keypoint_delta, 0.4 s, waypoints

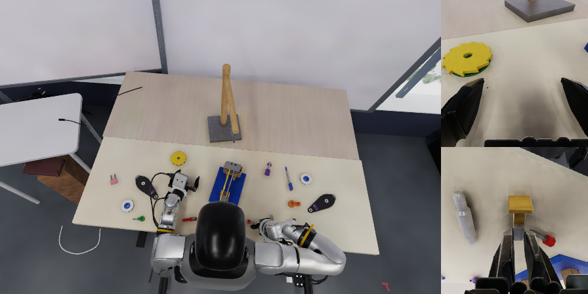R 181 1023 223, -10 94 33, -97 -2 -23, 10. L -113 1018 429, 31 33 89, 94 3 -33, 82. Camera 1041, 2 87 49, 100 -2 0

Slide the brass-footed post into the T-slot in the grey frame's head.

R501495501493499498512500503 L500500500
